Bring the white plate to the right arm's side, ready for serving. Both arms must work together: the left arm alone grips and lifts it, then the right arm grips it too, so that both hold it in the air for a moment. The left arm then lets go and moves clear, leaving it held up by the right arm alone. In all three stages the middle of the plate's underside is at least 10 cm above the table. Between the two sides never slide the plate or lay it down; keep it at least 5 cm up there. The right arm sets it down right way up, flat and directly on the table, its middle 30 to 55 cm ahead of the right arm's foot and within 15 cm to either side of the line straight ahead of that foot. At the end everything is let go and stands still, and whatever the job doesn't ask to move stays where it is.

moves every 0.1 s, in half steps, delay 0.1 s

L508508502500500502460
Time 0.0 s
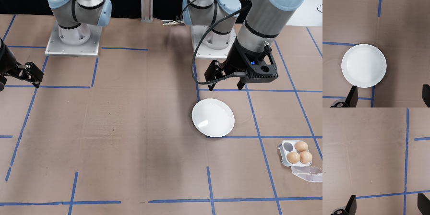C559 R414630342493599514400493501087 L562625342495600495401494487088

L516518504500500504460
L536542510500502510460
L556564515500502516490
L578590521498504528460
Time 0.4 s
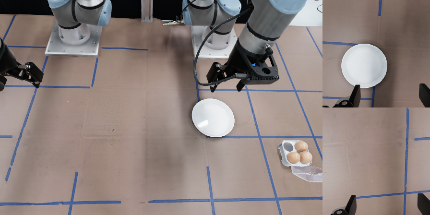C559 R414630342493599514400493501087 L565629342492600496401492487066

L594610527498506538460
L602624529498508546467
L608630531497508552470
L608632531497510556473
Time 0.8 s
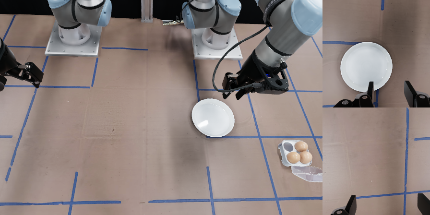C559 R414630342493599514400493501087 L576642345476597496403476490035

L608634531497510558483
L606640531497508558495
L606642531497508556500
L602644531497506552500
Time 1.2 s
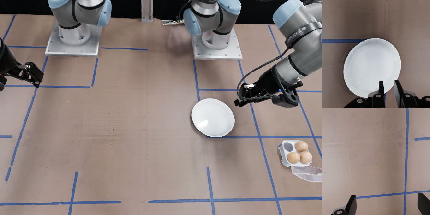C559 R414630342493599514400493501087 L589659349454589497411454494017

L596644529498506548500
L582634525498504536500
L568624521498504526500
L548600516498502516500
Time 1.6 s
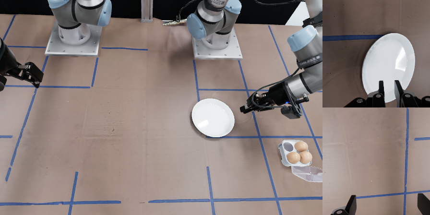C559 R414630342493599514400493501087 L600676352439579498421439496017

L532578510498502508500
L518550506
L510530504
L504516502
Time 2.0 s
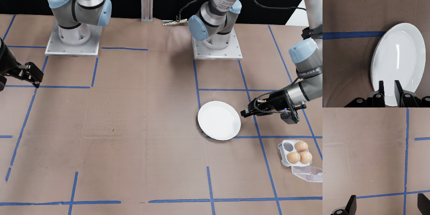C559 R414630342493599514400493501087 L603684353436577498423436498017

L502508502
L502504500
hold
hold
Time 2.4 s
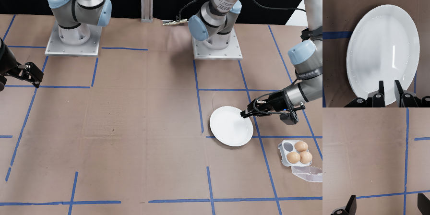C559 R414630342493599514400493501087 L604685354436577498423436498017

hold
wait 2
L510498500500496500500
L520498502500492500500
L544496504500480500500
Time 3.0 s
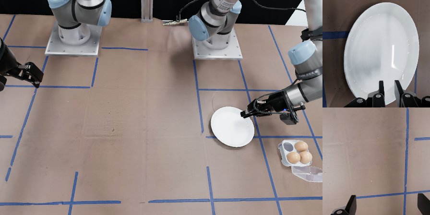C559 R414630342493599514400493501087 L604685354436577498423436497017

L566494507500466500500
L586492509500454500500
L600492511500444500500
L574512503500448500500
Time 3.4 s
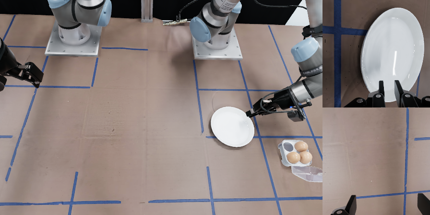C559 R414630342493599514400493501087 L613685354437577488425436486017

L542530496500454500500
L510540490500468500500
L490542488500480500500
L478540488500490502500
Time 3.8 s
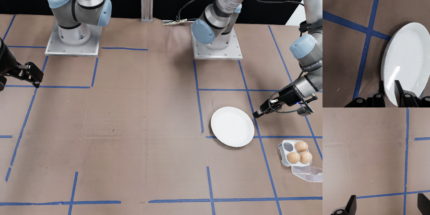C559 R414630342493599514400493501087 L618688354440577477428436473017

L474538490
L474532490
L474530492
L480522494
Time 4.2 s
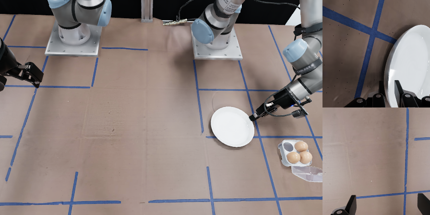C559 R414630342493599514400493501087 L615692353440576476429436472017

L486514496
L490508498
L494504500
L496502500
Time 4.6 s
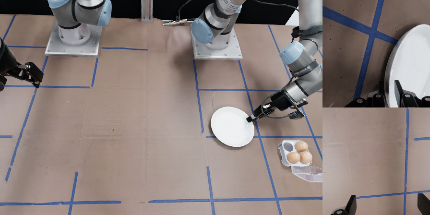C559 R414630342493599514400493501087 L614694352440576476429435472018

hold
hold
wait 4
L500500500500500500482
L502500500500500500482
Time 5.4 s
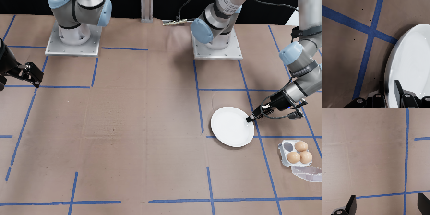C559 R414630342493599514400493501087 L613694352440576476429435472018

L502502500500500500483
hold
L502502500500500500489
L502500500500500500494
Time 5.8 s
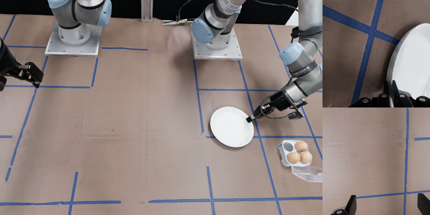C559 R414630342493599514400493501087 L613694352440576476429435472006

L502500500500500498494
L504500500500500498494
R510504502500500498460 L502492500
R522506504500500496460 L502484500
R546514508498500488460 L498460500500502500494
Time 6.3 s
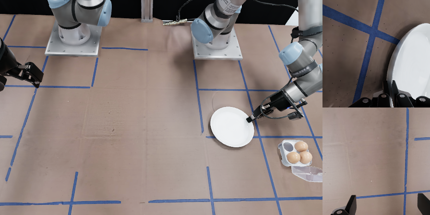C559 R414630342494599514400493501087 L614694352440577476429436472006

R568520511496500482490 L494440500500506500494
R584524515494500476460 L482412500500512500494
R592526515494500472469 L470388502500516500494
R596526517494500468482 L442374501500522500494
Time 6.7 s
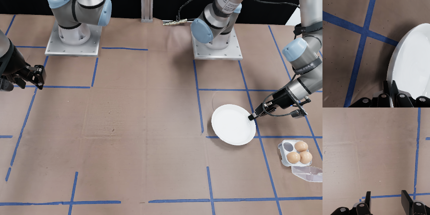C559 R422633344501599513400501501047 L613687352440577478428436473006

R598526517494500464483 L416366503500528500494
R598526517494500462492 L386376505500532500494
R598526517492500460500 L362388507500534502494
R596526515492500458500 L342410506500536502494
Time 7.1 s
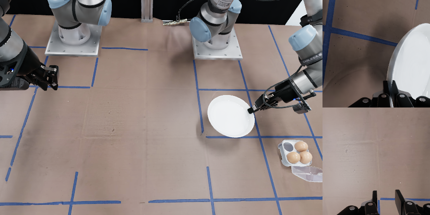C559 R434637346516598510401516501030 L602672353437577485426436482006

R596524515492500458500 L330426506498534502494
R594524515492500458500 L320444506498532500494
R594524515492500458500 L312456508498528500494
R594524515492500458500 L306466508500520500494
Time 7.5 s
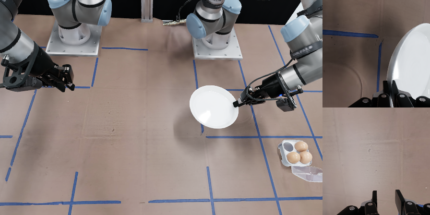C559 R445640347533594508406533500030 L582663353436576494424435493006

R594524517492500460500 L302474508500514500494
R594524517492500460500 L300482508500508500494
R594524517492500462500 L298486508
R598524517492500464500 L306490508
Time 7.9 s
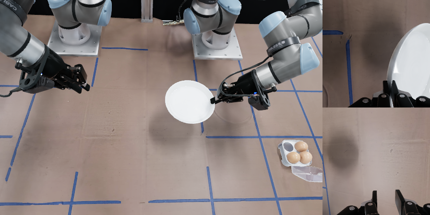C559 R457643349548587505413549499030 L559661353436577497424436497006

R600526517494500466500 L314494508
R600526517494500470500 L338496508
R598526517496500474500 L360498509
R584524515498500482500 L394500509
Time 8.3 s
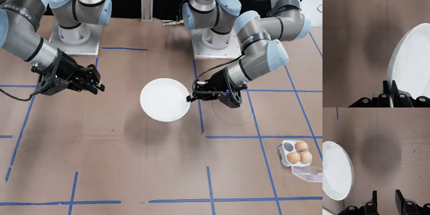C559 R468646351560580502420560498030 L538660354436577497423436497006

R568520513498500488500 L420500507
R546514510500500492500 L448500505
R528508506 L468500504
R516504504 L482500504
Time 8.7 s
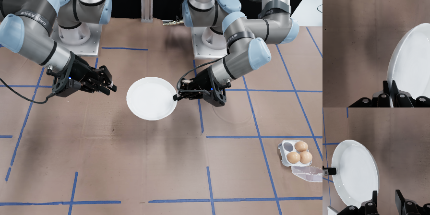C559 R476648353564577502423564497030 L529660354436577497423436497006

R508502502 L490500504
R504502502 L496500502
hold
hold
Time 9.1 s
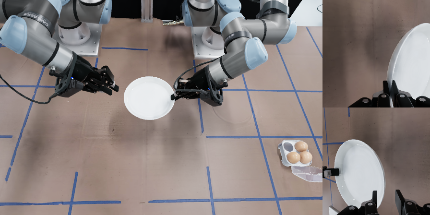C559 R477649353564577502424564498030 L527660355436576498424436497006

hold
hold
hold
hold
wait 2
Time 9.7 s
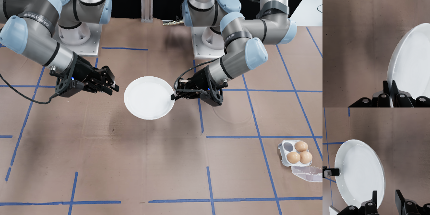C559 R477649353564576502424565498030 L528660355435576498424435497006

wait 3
R506506498
R512512498
R526530496
R540546498
R544552498
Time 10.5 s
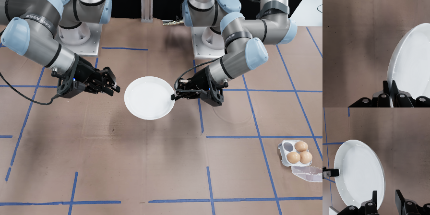C559 R479651353564576502424564498030 L528660355436576498424436497006

R544554498
R536546500
R530538500
R520526502
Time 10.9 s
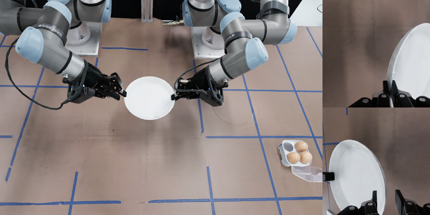C559 R484657352564577502424564498030 L528660355436576498424436497006

R512516502
R508508500
R504504500
hold
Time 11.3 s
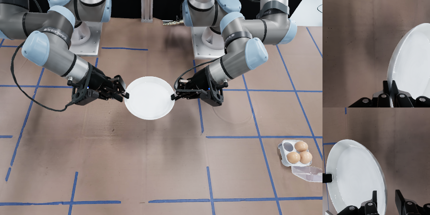C559 R485659353564577502424564498030 L528660355436576498424436497006

hold
hold
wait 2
R500500500500500502470
R500500500500500502470
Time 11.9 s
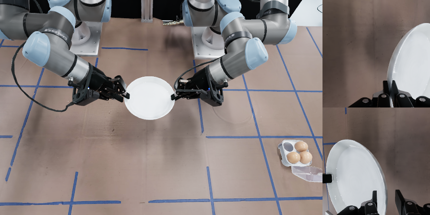C559 R485659353564576502424564498030 L528660355436576498424436497006

R500500500500500502470
hold
R498498500500500500482
R500498498500500500493
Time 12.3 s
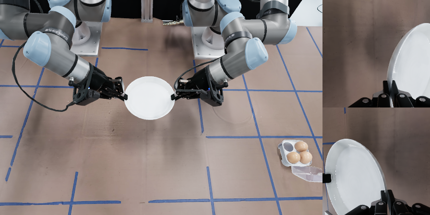C559 R485659353564577502423564498007 L528660355436576498424436497006

R500498498500500500494
R500498498500500500494
hold
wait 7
L500500500500500500540
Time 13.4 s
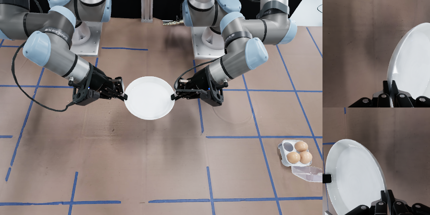C559 R485659352564577503423564498007 L528660355435576498424435497006

L500500500500500500540
L506494500500500500540
L510488502500500500540
L526468500500500500540
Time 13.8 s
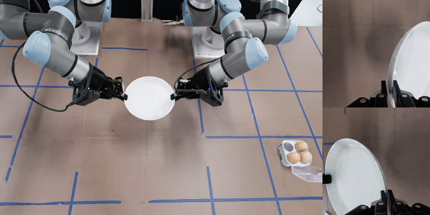C559 R485659352564577502423564498006 L528660355436577498424436497026

L540450500500500500540
L562424501500500502540
L580404501500500502540
L590390501500500502540
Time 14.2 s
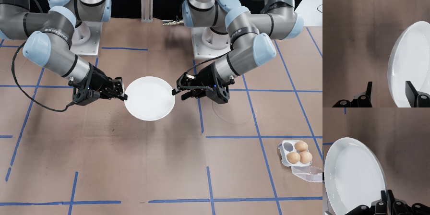C559 R485659352564577502423564498006 L534653355436576498424435497057

L596384503500500500530
L588392503500500500515
L578404503
L560424503
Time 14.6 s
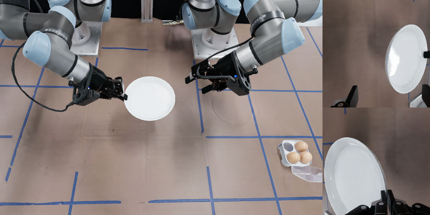C559 R485659352564577502423564498006 L545640355435576499424435497087

L546444500
L528462500
L518478500
L508486498
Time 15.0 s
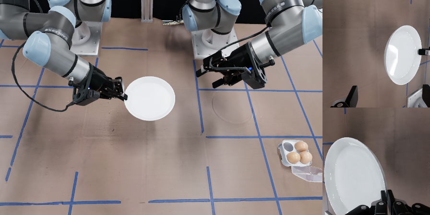C559 R485659352564577503423564498006 L550634356435576499424435497087

L504492498
L502496498
hold
hold
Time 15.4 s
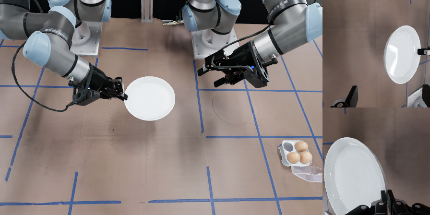C559 R485659353564577503423564498006 L550633356435576498424435497087

hold
R488500502
R476500502
R444500505
R414498507
R374500511498500500494
R342502512
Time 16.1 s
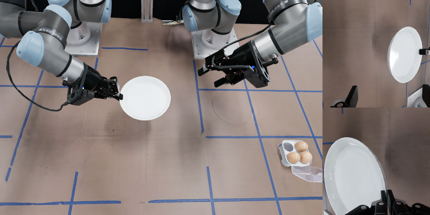C559 R478659353564577503423564498006 L550633356435576498424435497087

R318504516496500500494
R306506518
R298510518
R296512520496500502494
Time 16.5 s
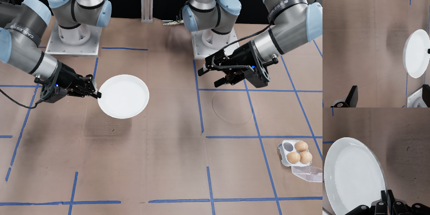C559 R456660355564577502423564497006 L550633356435576498424435497087

R294520520
R294524520
R298538520
R300548518496498500494
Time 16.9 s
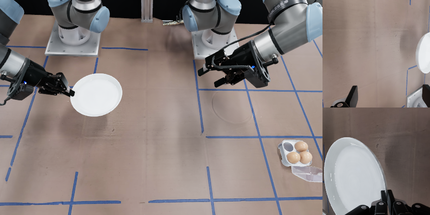C559 R431663357563577501423563497006 L550633356435576498424435497087

R314576516
R326598514
R362620513
R392634509
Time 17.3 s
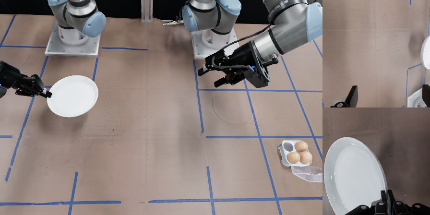C559 R409672358563577500423563496006 L550633356435576498424435497087

R430628507
R458620506
R476594504
R488572502
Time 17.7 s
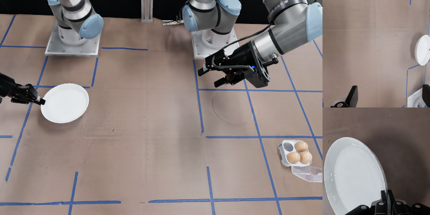C559 R401687359563577500423563495006 L550633356435576498424435497087

R494552502
R498538502
R498526502
R498516500
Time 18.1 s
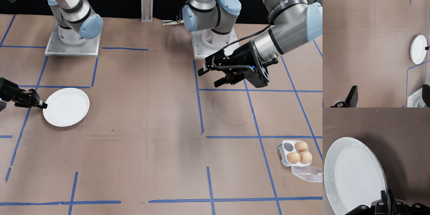C559 R400693359563577500423563495006 L550633356435576498424435497087

R498508500
R500504500
hold
hold
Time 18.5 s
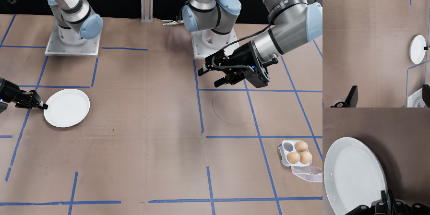C559 R400694359563577500423563495006 L550633356435576498424435497087

hold
R500500500500500500514
R498500500500500500508
R494492500500500500508
R488486500500500500508
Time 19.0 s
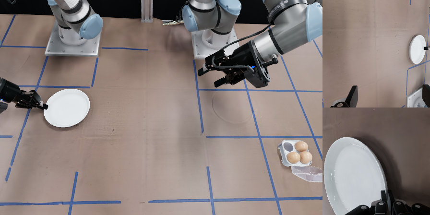C559 R400694359563577500423563495014 L550633356435576498424435497087

R478468500
R466452498
R454422498
R444396497
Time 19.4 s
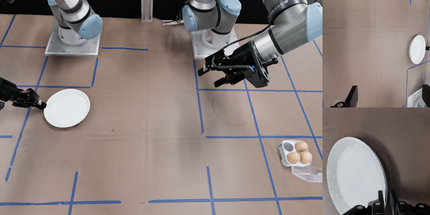C559 R398691359564577500423564495014 L550633356435576498424435497087

R444376499
R450362500
R462368500
R472378500
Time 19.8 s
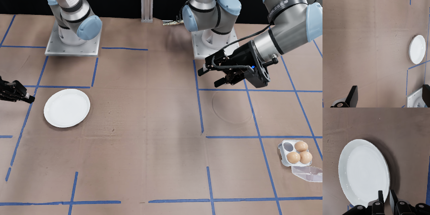C559 R391676359564577500423564495014 L550633356435576498424435497087

R482404500
R490426500
R494452500
R496470500
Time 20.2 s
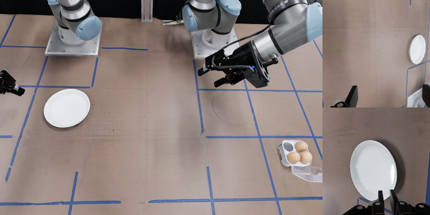C559 R389666359564577500423564495014 L550633356435576498424435497087

R498482500
R498490498
R498494498
hold
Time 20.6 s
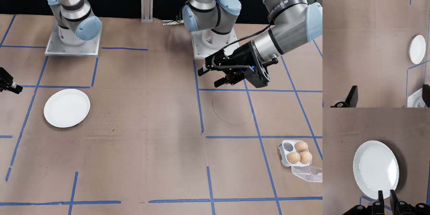C559 R389663359564577500423563495014 L550633356435576498424435497087

hold
hold
hold
hold
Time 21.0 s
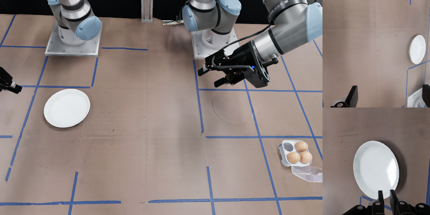C559 R389663359563577500423563495014 L550633356435576498424435497087

hold
hold
hold
hold
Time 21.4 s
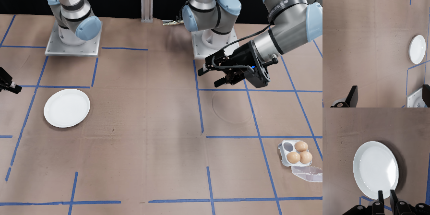C559 R389663359563577500423563495014 L550633356435576498424435497087

hold
hold
hold
hold
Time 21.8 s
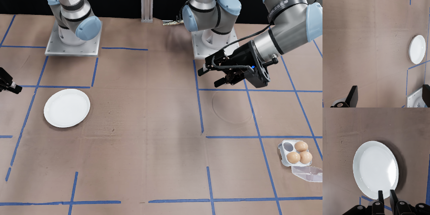C559 R389663359563577500423563495014 L550633356435576498424435497087

hold
hold
hold
hold
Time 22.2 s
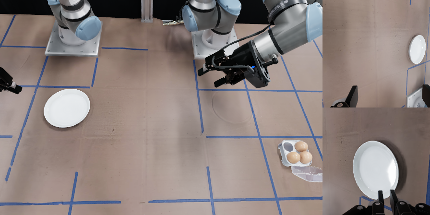C559 R389664359563577500423563495014 L550633356435576498424435497087

done
